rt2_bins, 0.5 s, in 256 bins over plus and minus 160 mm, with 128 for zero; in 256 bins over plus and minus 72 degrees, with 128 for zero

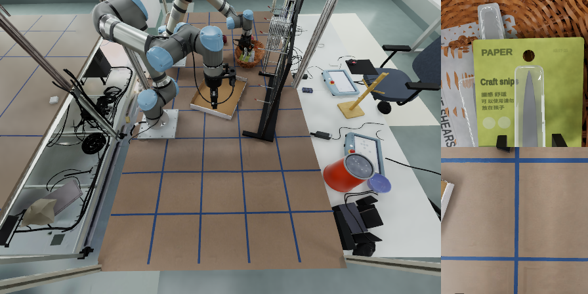R 402 -504 357, 0 0 -100, 1 -100 0, 88. L 651 348 45, 5 3 -100, -93 36 -4, 34. Camera 433 -1113 997, -1 48 -87, 100 -1 -1

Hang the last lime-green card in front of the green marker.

0 128 128 128 128 128 128 0 128 128 124 128 128 128 165
